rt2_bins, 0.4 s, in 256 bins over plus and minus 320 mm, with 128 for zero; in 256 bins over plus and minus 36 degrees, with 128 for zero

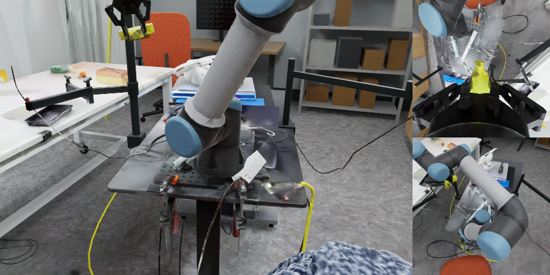R 201 207 416, 25 -21 -94, 25 96 -15, 40. Camera -928 379 534, 87 -31 -39, -34 -94 0

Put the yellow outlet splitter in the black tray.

0 147 142 130 128 128 137 254
